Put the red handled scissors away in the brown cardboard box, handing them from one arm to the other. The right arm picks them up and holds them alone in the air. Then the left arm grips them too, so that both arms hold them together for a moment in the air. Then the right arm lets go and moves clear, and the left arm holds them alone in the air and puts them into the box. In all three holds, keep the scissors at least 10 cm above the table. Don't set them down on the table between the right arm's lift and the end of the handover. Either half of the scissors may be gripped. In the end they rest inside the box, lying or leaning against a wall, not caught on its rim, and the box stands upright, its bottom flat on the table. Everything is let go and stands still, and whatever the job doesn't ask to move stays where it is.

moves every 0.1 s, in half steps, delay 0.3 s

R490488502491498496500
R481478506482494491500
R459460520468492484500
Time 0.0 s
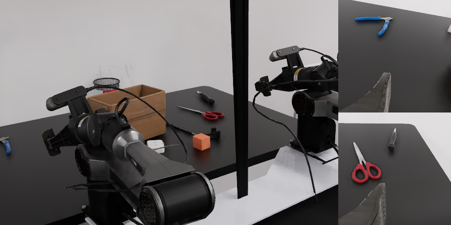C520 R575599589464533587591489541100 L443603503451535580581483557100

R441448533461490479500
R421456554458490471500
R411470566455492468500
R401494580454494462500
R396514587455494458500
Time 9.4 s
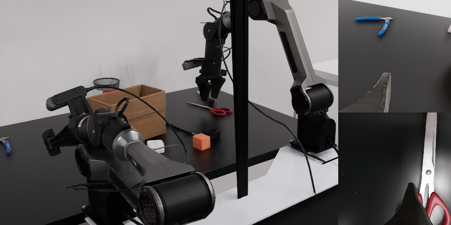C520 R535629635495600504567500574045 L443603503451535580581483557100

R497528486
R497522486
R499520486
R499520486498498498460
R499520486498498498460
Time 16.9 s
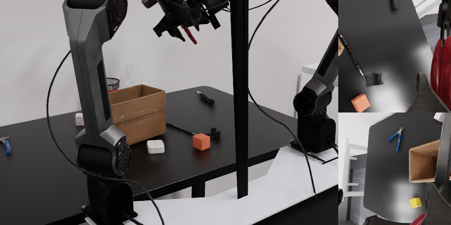C520 R507554576416554497548576543015 L514558562535565567581443513038

L500504502500500500494
hold
hold
hold
L500502500502500500477
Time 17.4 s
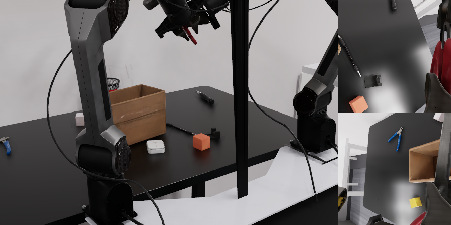C520 R507554576416554497548576543015 L515559563535565567581443513023

L500502500502500500477
L502500500502500500491
L504496499502502500493
L504496499502502498493
L504496499502502500493
L504496499
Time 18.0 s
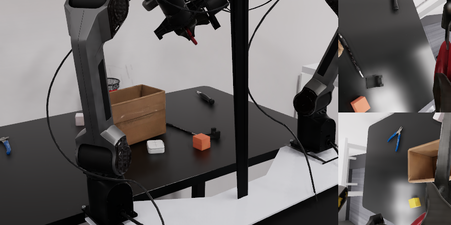C520 R507555576416555497548576543015 L514560563534565567581443513008

L504496499
L504496499
L504496499
L504496499
L504496499
L504496499
L504496499
L502496500
L502496500
R500500500500500500528 L502498500
R500500500500500500528 L504496499
R500500500500500500520
L488502502498494500493
L484502503498494500493
L486502503498494498493
L488502502
R523488504504502499500 L490502500
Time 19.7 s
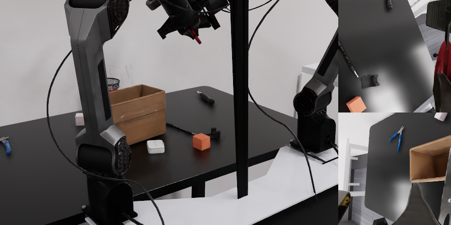C520 R507554575416554497548577542041 L517559563537564567581443510008

R544474508504504499500 L492502500
R584470504511514496500 L496502499
R612470499517522493500 L498504498
R615492497522528490500 L490500502493490493493
R607520498520532486500 L482496503485482487493
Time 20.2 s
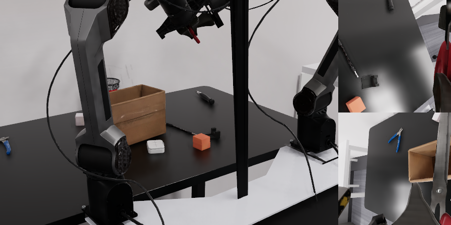C520 R511552576416554499549577542041 L516559563536564568580442512008

R580534501515526485500 L469496508475466474493
R558532505512522488500 L461494511469456465493
R532522506507514493500 L458504512466450460493
R518512507504510497500 L459514510464448458493
R507504507 L461518509464448458493
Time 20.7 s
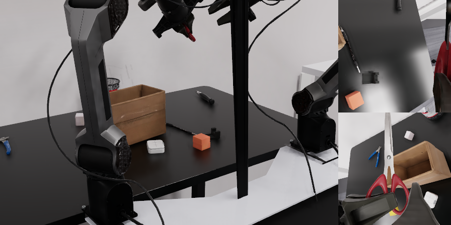C520 R531551576421557522560567543041 L512558564533567567574437526008

R505502505 L461522509463448456493
R505502505 L461522509463448456493
R503502506 L461524507463448456493
R503502504 L462526505464448458493
R503502504 L464528505464448458493
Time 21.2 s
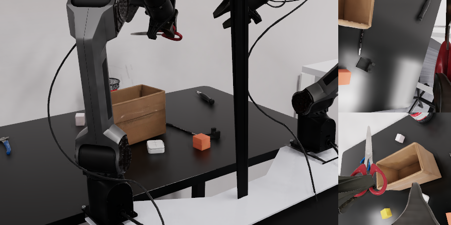C520 R533553576423559526564565542041 L501559565528574562537432564008

L464528505466446458493
L464528505465446456493
L468526504468452461493
L474524501471458465493
L484520501479468473493
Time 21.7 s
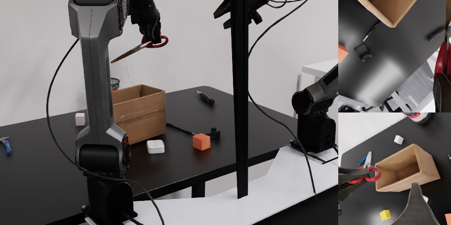C520 R534553577424558527564565542041 L491564566527580554489447584008

L490514502484476479493
L498510502489488486493
L504510501492496491493
L506506501495500495493
L507506503
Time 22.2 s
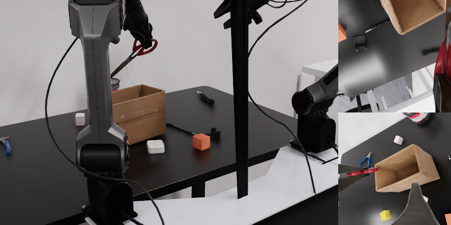C520 R534553577424558527564565541041 L485567566528582550458464583008

L507506503
L507506503
L504504501
hold
hold
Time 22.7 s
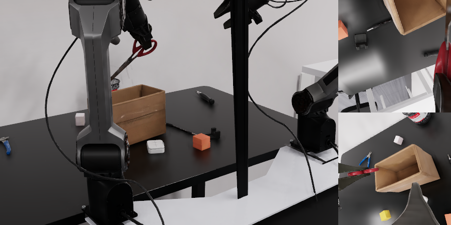C520 R534553577424558527564564542041 L485568566529582548456466583008

hold
hold
L499518506496496501493
L496536513492494501493
L487566527486490501493
L477592539482488501493
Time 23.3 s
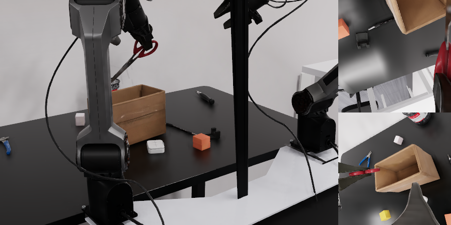C520 R534553577424558527564564542041 L486568566530583548456468584008

L467610543480486504493
L461620544478484504493
L468618537480486504493
L475614529482488503493
L483600519486490503493
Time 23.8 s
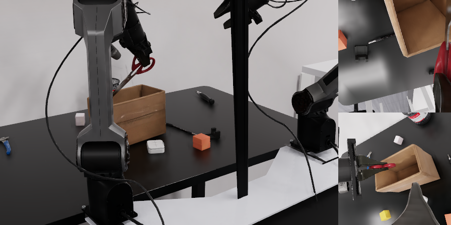C520 R534553577424558527564564542041 L483583573528588540451478584008

L490592514490492502493
L492574510493494503493
L495562505494496503493
L496544501
L496534499
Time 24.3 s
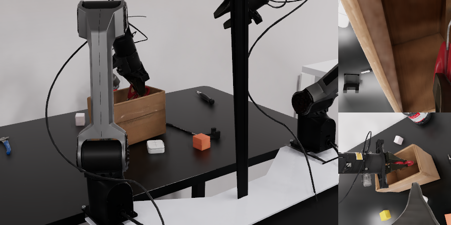C520 R534553577424558527564564542041 L480605578525592531445487582008

L498520498
L497512496
L499510496
L499510496
L499510496
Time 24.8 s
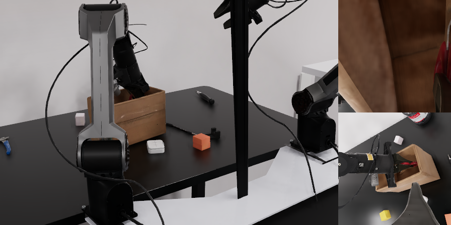C520 R534553577424558527564564542041 L479611579524593530443488582008

L497510496
L497510496
L499510496
L499508496498500500515
L499508496498500500515
L499506496498500500511
hold
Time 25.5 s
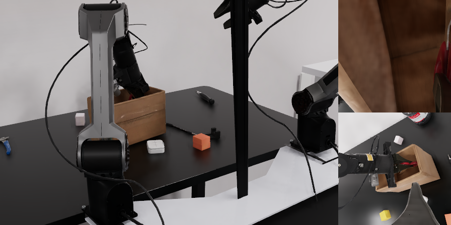C520 R534553577424558527564564542041 L479611579523592531443487581009

L500494502
L500494502
L498484500
L498474498
L495444493
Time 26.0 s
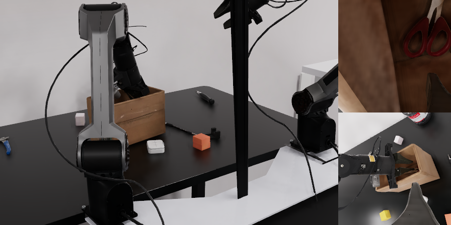C520 R534553577424558527564564542041 L479613578523593529443489581021

L492416489
L487394486
L484386483
L486396482500500500519
L488410482500498500519
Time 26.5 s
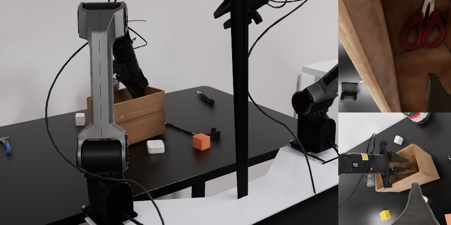C520 R534553577424558527564564542041 L478606577523593530444488582021

L493436485498498500529
L493454487498498500521
L494472491500498500510
L497482494
L497486496
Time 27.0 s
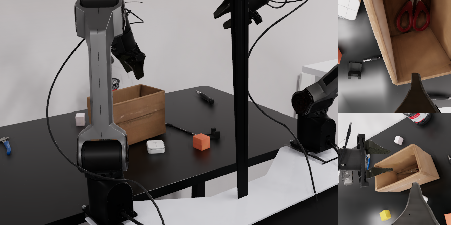C520 R534553577424558527564564542041 L476589575523593530444488582054

L499488496
L500488498
L498488498
L500490498
L500492498
L500496498
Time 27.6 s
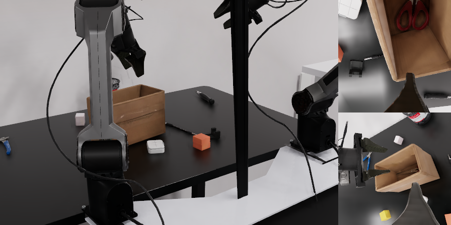C520 R534553577424558527564564542041 L476587575523593530444488582059

hold
hold
hold
hold
hold
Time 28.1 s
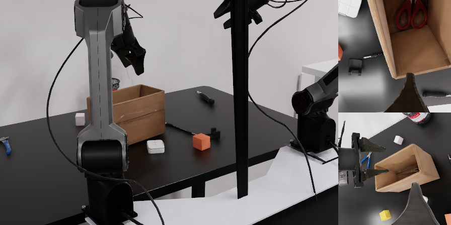C520 R534553577424558527564564542041 L476586574523592531443487581059

hold
hold
hold
hold
hold
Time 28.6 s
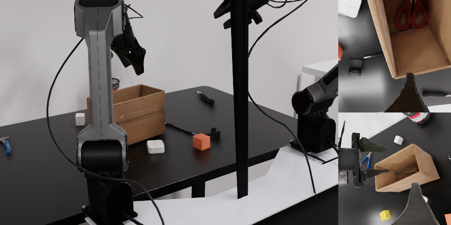C520 R534553577424558527564564542041 L476586574523592531443487581059

hold
hold
hold
hold
hold
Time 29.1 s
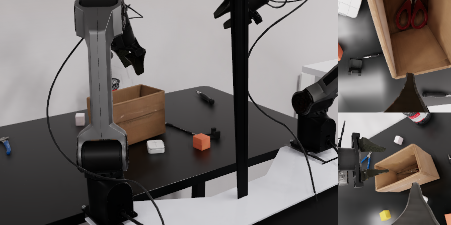C520 R534553577424558527564564542041 L476586574523592531443487581059

done
